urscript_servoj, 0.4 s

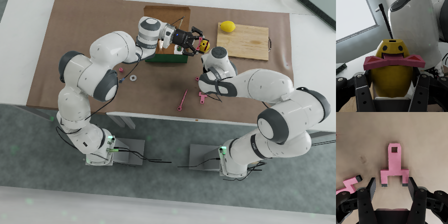R joints 36 -6 -8 -150 -3 145 -35, 376 -204 18, 0 -1 -100, 91 -41 0, 61. L joints -49 21 16 -106 -101 96 146, 450 -151 275, -31 -95 0, -89 29 -34, 59. Camera -141 -8 1182, 26 1 -97, 8 -100 1
servoj([0.6237, -0.1122, -0.1423, -2.6250, -0.0487, 2.5305, -0.6124]) # right
rq_move(78) # right
servoj([-0.8509, 0.3591, 0.2746, -1.8546, -1.7669, 1.6836, 2.5472]) # left
rq_move(83) # left

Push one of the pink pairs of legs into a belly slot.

servoj([0.6244, -0.0800, -0.1440, -2.6110, -0.0395, 2.5461, -0.6212]) # right
rq_move(79) # right
servoj([-0.8509, 0.3600, 0.2746, -1.8546, -1.7669, 1.6836, 2.5472]) # left
rq_move(198) # left
